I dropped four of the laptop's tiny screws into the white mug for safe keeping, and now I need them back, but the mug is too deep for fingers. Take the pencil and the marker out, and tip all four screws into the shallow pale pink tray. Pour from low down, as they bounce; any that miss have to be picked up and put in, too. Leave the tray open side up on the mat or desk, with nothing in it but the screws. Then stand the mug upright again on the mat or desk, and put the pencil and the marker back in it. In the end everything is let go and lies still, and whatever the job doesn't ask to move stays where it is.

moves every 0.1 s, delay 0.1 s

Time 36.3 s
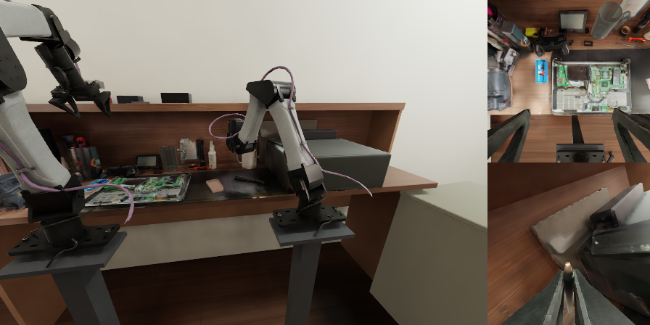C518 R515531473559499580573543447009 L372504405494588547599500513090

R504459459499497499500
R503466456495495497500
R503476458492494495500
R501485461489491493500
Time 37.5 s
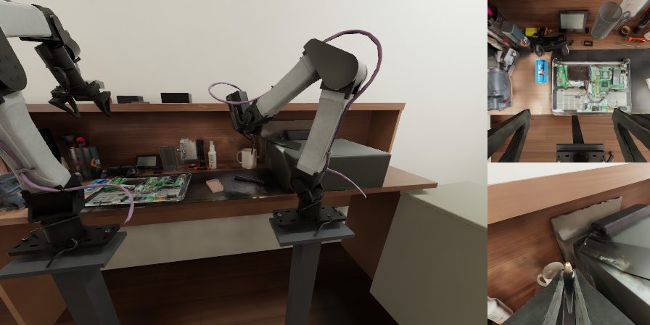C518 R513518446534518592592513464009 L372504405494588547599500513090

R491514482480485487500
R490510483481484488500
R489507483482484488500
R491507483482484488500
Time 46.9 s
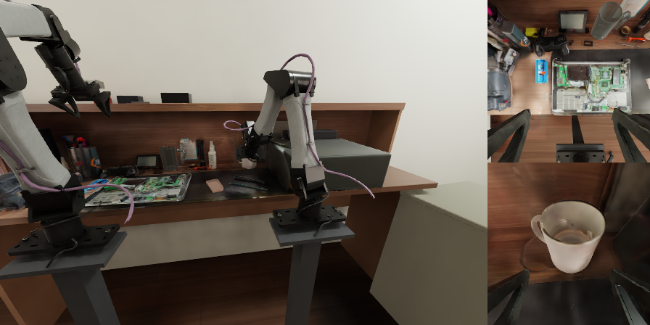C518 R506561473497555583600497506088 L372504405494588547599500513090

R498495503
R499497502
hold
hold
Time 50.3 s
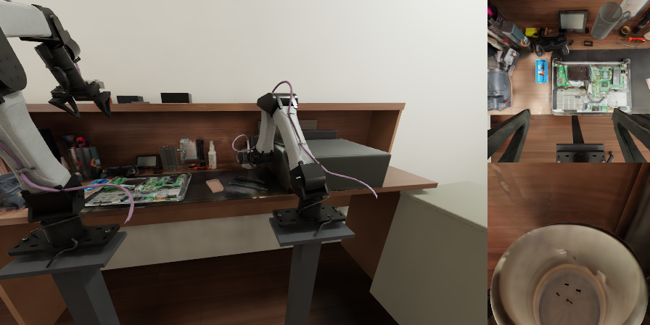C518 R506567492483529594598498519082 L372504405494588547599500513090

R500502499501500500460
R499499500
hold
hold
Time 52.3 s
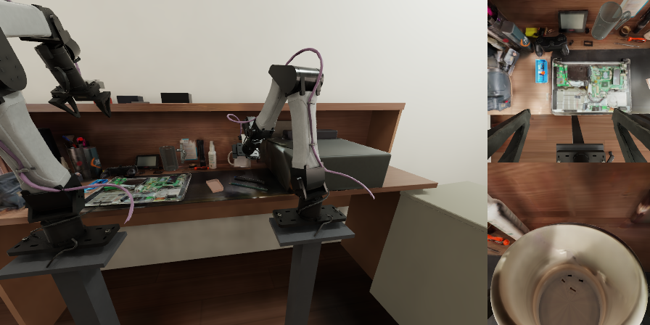C518 R496560464470566568595514529082 L372504405494588547599500513090

R481466472488497510490
R482467470488497510490
R482469467487497510490
R483470470489497509490
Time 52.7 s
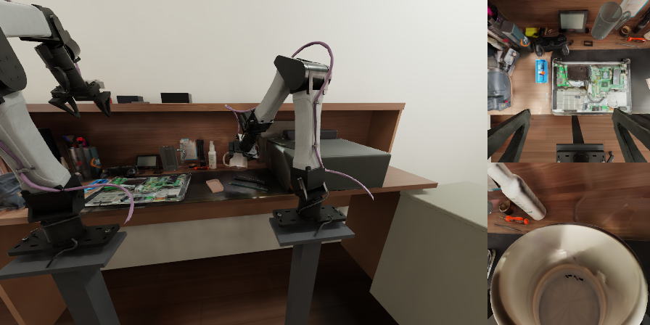C518 R491558453464577553593524529082 L372504405494588547599500513090

R481468467488497510490
R480469464487497510490
R482469469488497510490
R480472465486496510490
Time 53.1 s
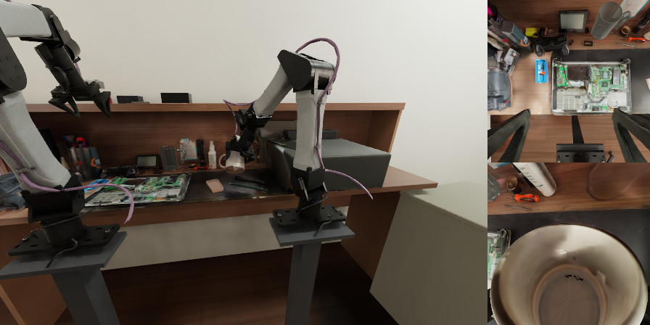C518 R487557442460583538591532527082 L372504405494588547599500513090

R480475462484496511490
R482476468488497510490
R480479465485496510490
R479482463483495511490
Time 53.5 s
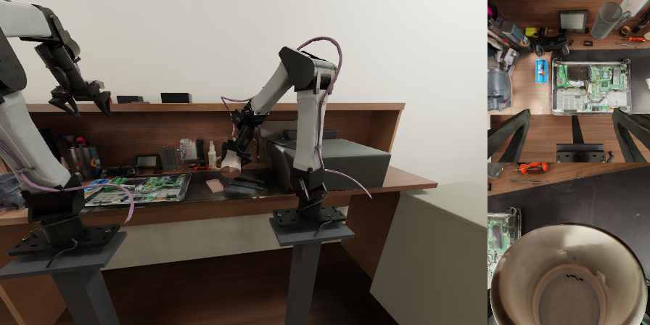C518 R484558432456587522589540523082 L372504405494588547599500513090

R482481472487496510490
R480487468484495510490
R479493465481494509490
R476499461478493510490
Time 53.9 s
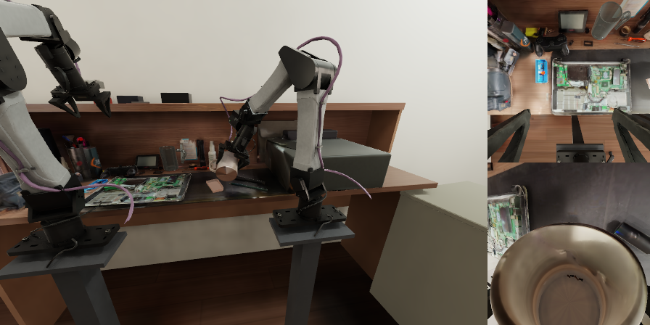C518 R480558423451587507586547520082 L372504405494588547599500513090

R477502460477492509490
R481499466480494509490
R483495470482495508490
R485492474485496508490
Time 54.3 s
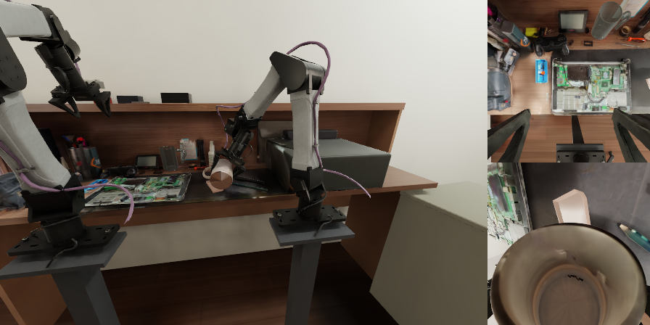C518 R475563414448584488583554515082 L372504405494588547599500513090

R486492475486496507490
R487492478487496507490
R489491480488497506490
R490490482489497506490
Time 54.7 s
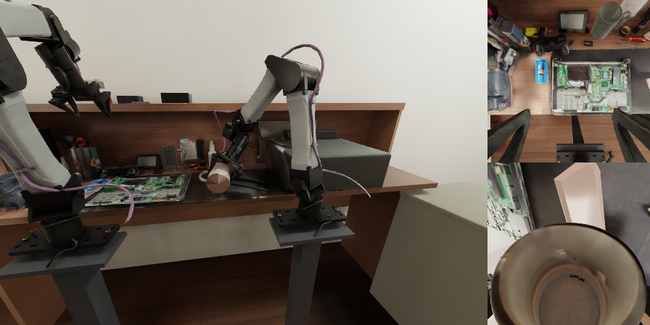C518 R473565410446581478581557512082 L372504405494588547599500513090

R491489483490497506490
R491489483490497505490
R491490483490497505490
R492489484491498505490
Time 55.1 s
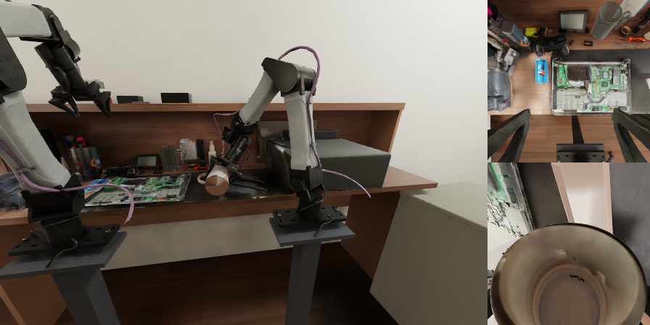C518 R472566407445580473580559511082 L372504405494588547599500513090

R493487487492499505490
R494485489493499505490
R494486490494499505490
R494486490494499504490
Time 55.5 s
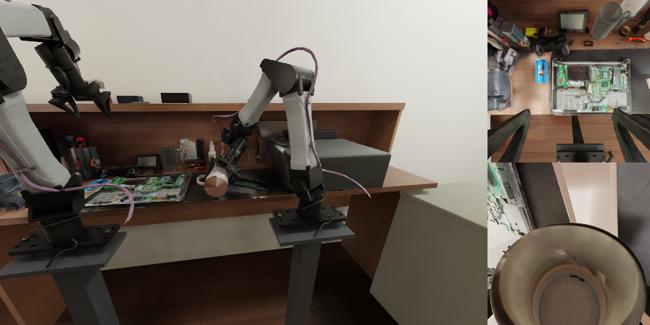C518 R471567406445579471580559510082 L372504405494588547599500513090

R494486490494499504490
R495487491495499504490
R496489494496499503490
R498492496498500502490
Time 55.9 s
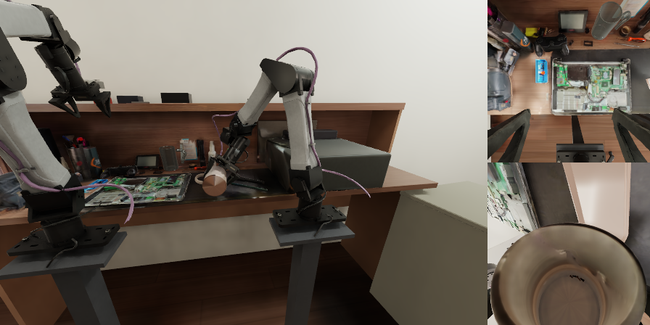C518 R470565405444576468578562508082 L372504405494588547599500513090

R499493499
R500495500
R500496501
R500497501
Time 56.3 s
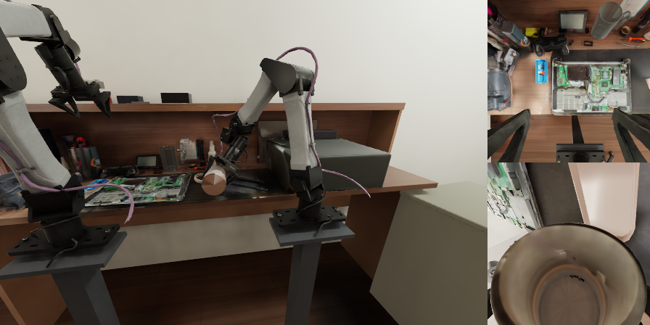C518 R469564404443575466578562507082 L372504405494588547599500513090

R500498501
hold
hold
hold
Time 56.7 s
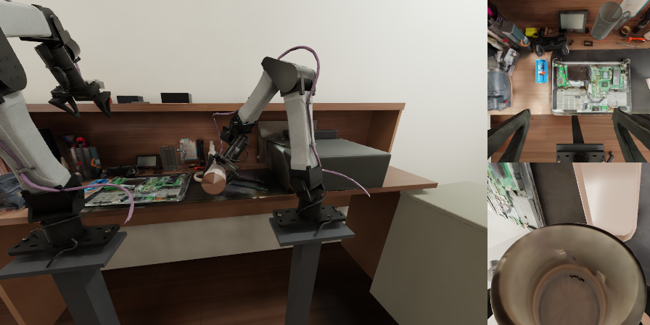C518 R469563404442575467577563507082 L372504405494588547599500513090

hold
R501501499496499499490
R501500497492499499490
R499500499488499499490
R497503499483499498490
R499507501482499497490
R501508501482500497490
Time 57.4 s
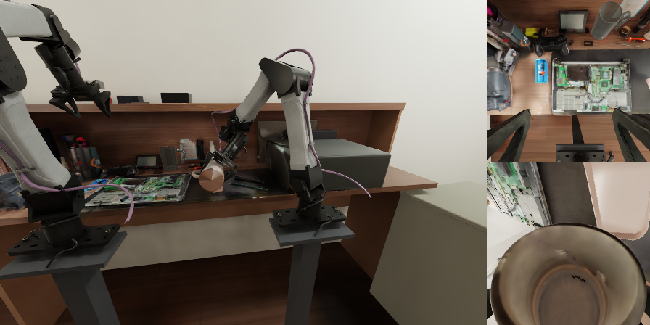C518 R467561405442572461577564502082 L372504405494588547599500513090

R503507499484500497490
R503505498485499498490
R504505497486499498490
R504505497486499498490
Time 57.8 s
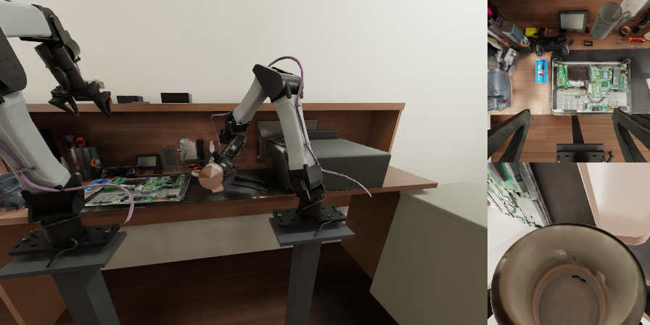C518 R466561406443568454578562496082 L372504405494588547599500513090

R505506496486499497490
R505506496486499497490
R506506496486500497490
R506505495486500497490
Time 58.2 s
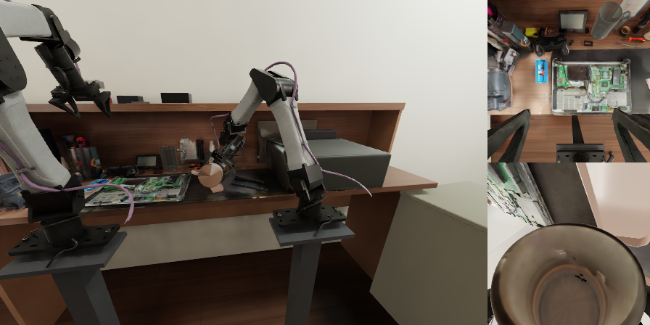C518 R466561408444564448578562491082 L372504405494588547599500513090

R506505495486500497490
R506504495486500497490
R506505496486500497490
R506505496485500497490
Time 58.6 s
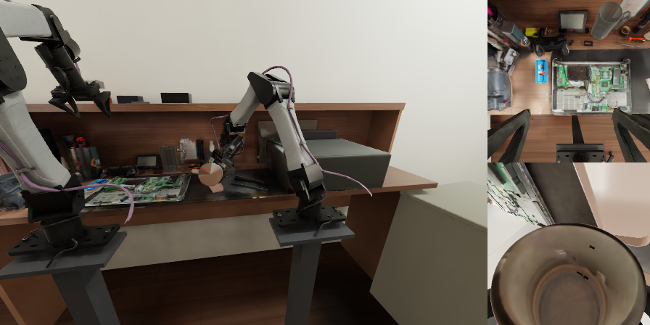C518 R466561409444561444579561488082 L372504405494588547599500513090

R506506495487500497490
R506506494488500497490
R506506493490500497490
R506505493491501498490
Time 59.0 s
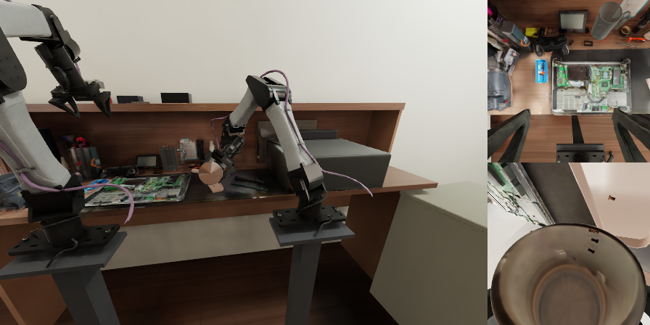C518 R466561410444559441579560485082 L372504405494588547599500513090

R506506494491501498490
R506507493491501497490
R506507493492501497490
R506506494493500497490
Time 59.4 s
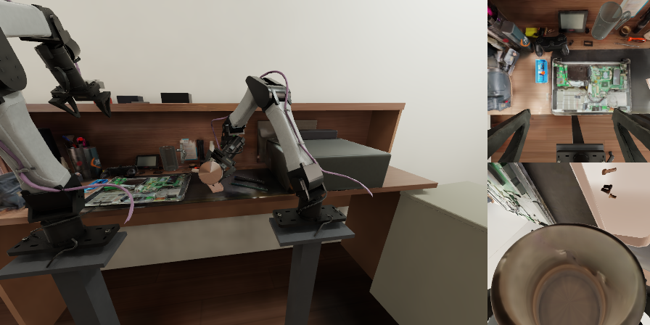C518 R466561409444557440579560483082 L372504405494588547599500513090

R504504495495500498490
R503501496497500499490
R501500498
hold
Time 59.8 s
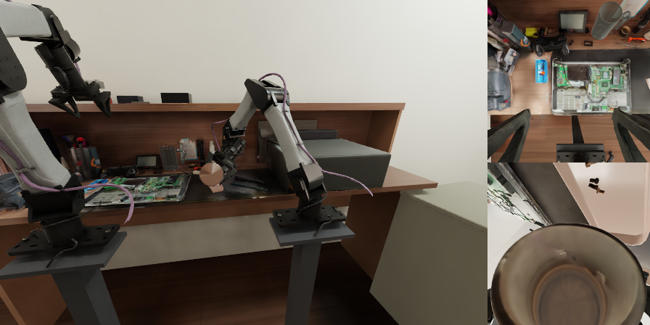C518 R467562408445556438580557481082 L372504405494588547599500513090

hold
hold
R500501501505500500490
R498503504510501500490
R499500503517501501490
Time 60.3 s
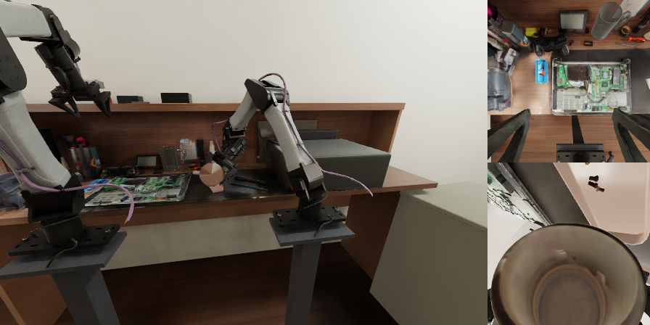C518 R467562408445555437580557480082 L372504405494588547599500513090

R498494505525501501490
R501488509530502499490
R503486513532503498490
R509489521532506494490
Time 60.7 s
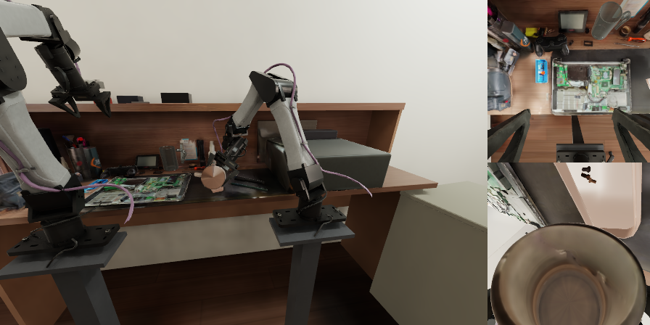C518 R469562406445564447580559488082 L372504405494588547599500513090

R514493528532508491490
R516492534533510490490
R517491538533511490490
R518488540534511490490
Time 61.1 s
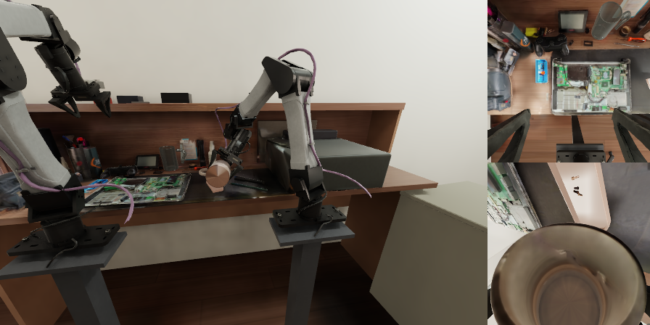C518 R474559408448578466584554497082 L372504405494588547599500513090

R517486543535512490490
R518485545536512491490
R519484548537513491490
R518483551538513492490
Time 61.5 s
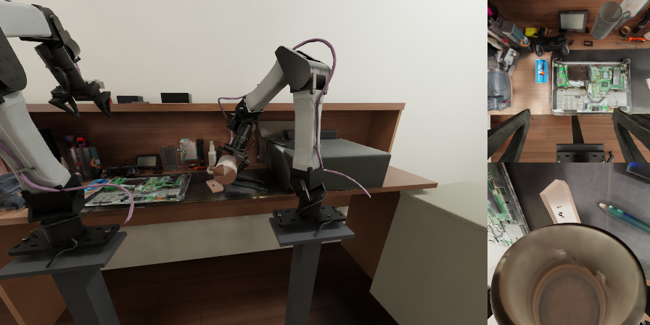C518 R482557413456589488589545502082 L372504405494588547599500513090

R517480553539513493490
R517478556540513493490
R516475558541514494490
R516472560542514495490
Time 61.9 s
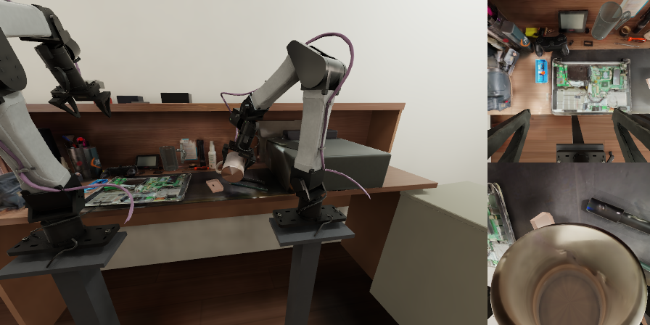C518 R488556419464593509593536505082 L372504405494588547599500513090

R516469561543514495490
R516466562544514495490
R517462564545515496490
R517459564546516496490
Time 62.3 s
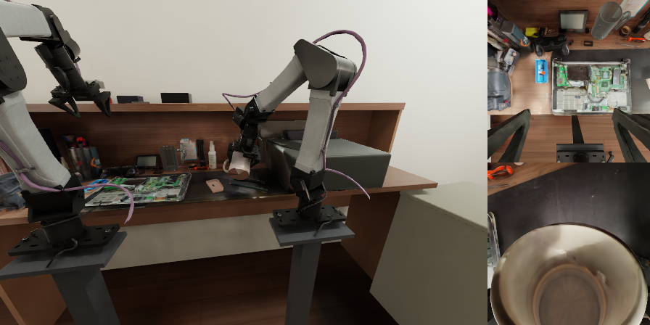C518 R495557427475590535597525506082 L372504405494588547599500513090

R517456563547516496490
R516454562547517496490
R517451560548518496490
R516450557548519497490
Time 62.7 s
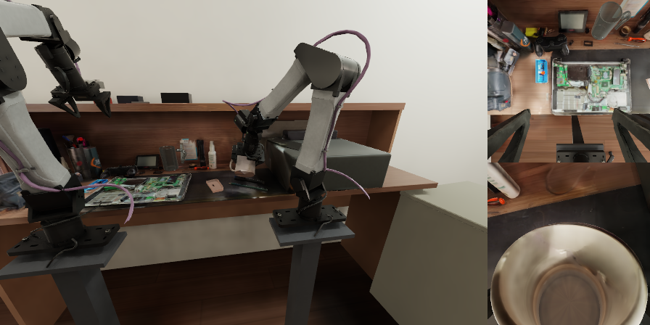C518 R501558434484583554599515505082 L372504405494588547599500513090

R514450553547520497490
R513453549545520497490
R513455546544520498490
R514454541542519499490
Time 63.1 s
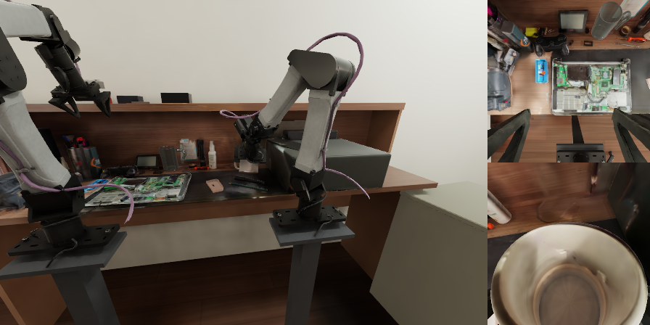C518 R505558443497566575600503501082 L372504405494588547599500513090

R515451538541519500490
R514448535541519501490
R514447533540519503490
R515451529538519504490
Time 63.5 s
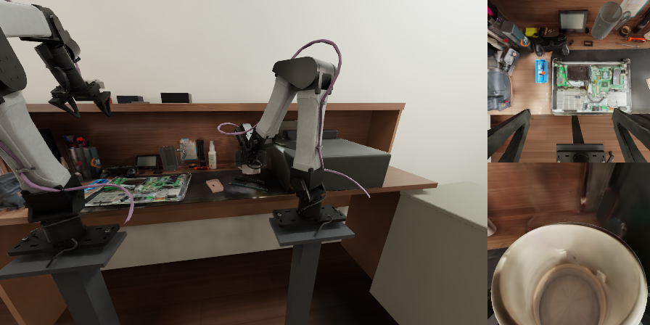C518 R508560449507551586600493496082 L372504405494588547599500513090

R515453525536518505490
R514464520531517506490
R514474515527516508490
R513470512524515509490
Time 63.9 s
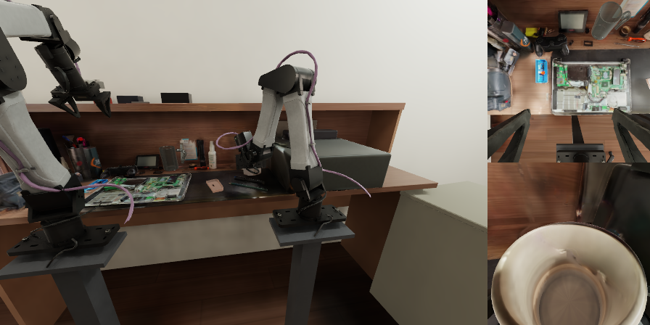C518 R509563454512539591599488492082 L372504405494588547599500513090

R512473508521514510490
R511475505518513510490
R512481503516513509490
R512481503514513508490
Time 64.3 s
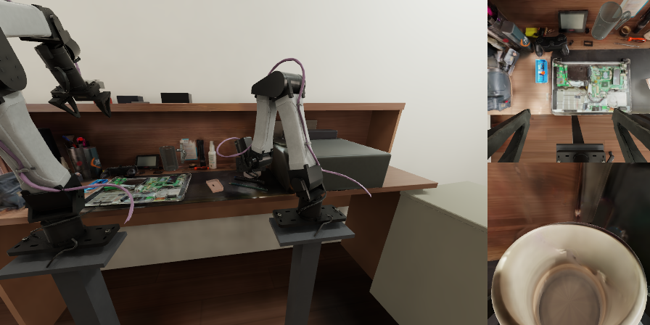C518 R509565455513535593599490490082 L372504405494588547599500513090

R512485501512512507490
R512488499510511506490
R511491499509511505490
R511493498508510504490
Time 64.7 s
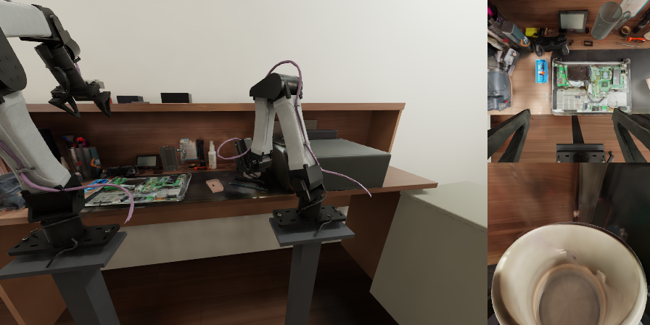C518 R509565455514533593599494488082 L372504405494588547599500513090

R511496497507510503490
R511498496506509502490
R510501496505509501490
R510501496504508500490
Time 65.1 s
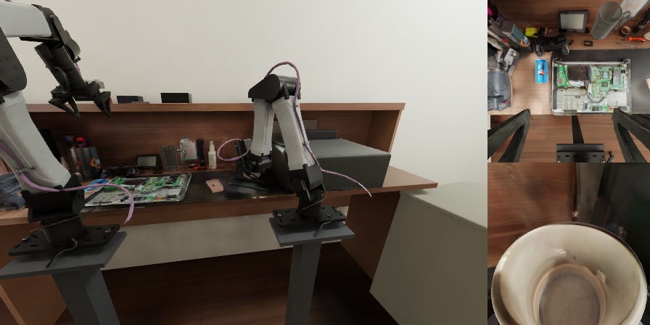C518 R509566455515532594599496486082 L372504405494588547599500513090

R510500496504508500490
R510500496503507500490
R510500496503507500490
R510500496503507499490
R510500496503507499514
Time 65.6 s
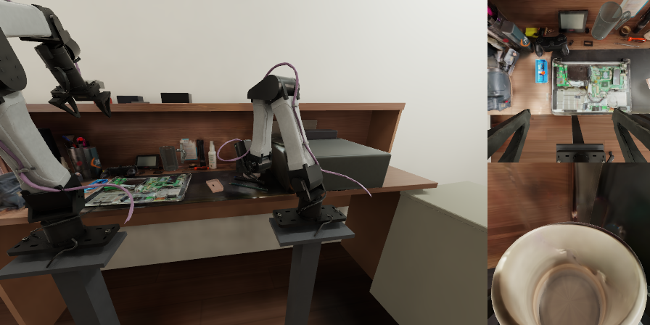C518 R509566455515531594599497485082 L372504405494588547599500513090

R510500496503507499508
R510500497502506499508
R508494500504505500500
R507489502505505501500
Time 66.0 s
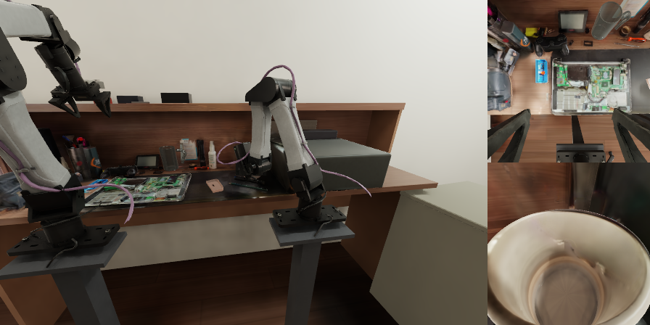C518 R510568453518532593598494483088 L372504405494588547599500513090

R505490502505504502500
R503490502504503502500
R501492502503502502500
R500494502502501502500
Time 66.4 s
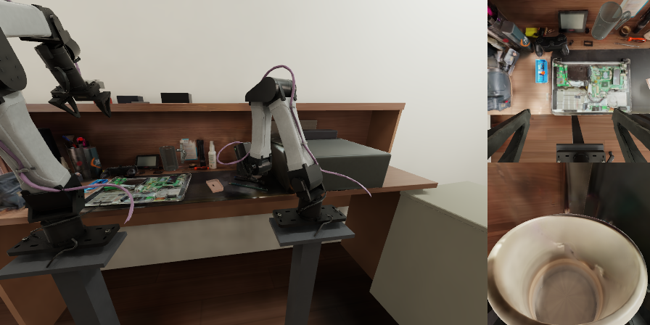C518 R512567453521530593598494480088 L372504405494588547599500513090

R499494502
R498495502
R498496502
R497496502
R497496502
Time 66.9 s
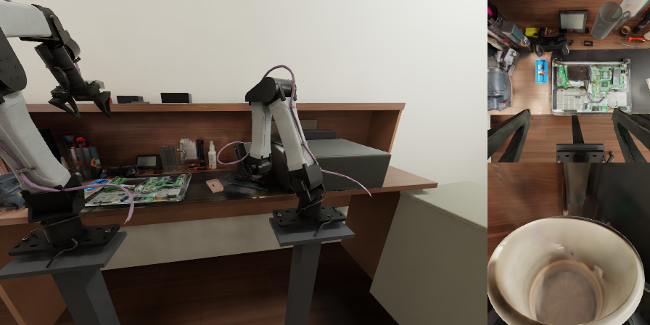C518 R512567453522529593598495479089 L372504405494588547599500513090

R497497501
R498498501
R498500501
R498500501
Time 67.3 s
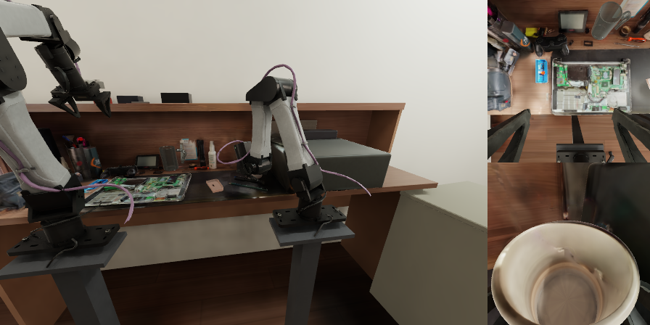C518 R512566453522529593598496478089 L372504405494588547599500513090

R498501501
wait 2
R499502500
R499502500
hold
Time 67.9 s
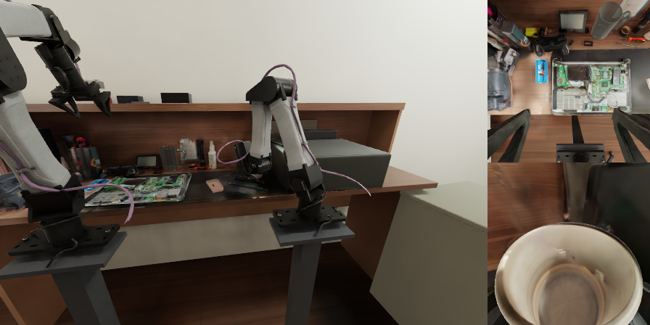C518 R512566454522528593598497478089 L372504405494588547599500513090

hold
hold
hold
R501504493496500499500
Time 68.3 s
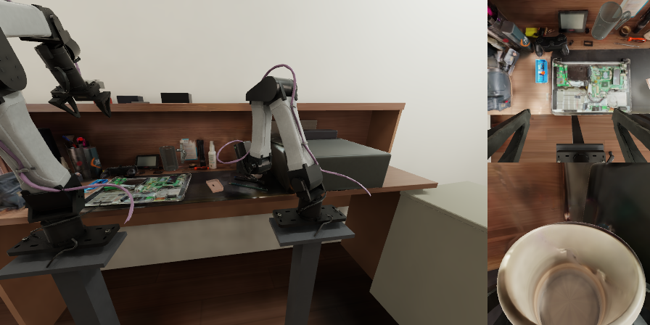C518 R511566454521529594598497479089 L372504405494588547599500513090

R502507487492501498500
R502505479489501499500
R502502473486501499500
R503501468485502499500
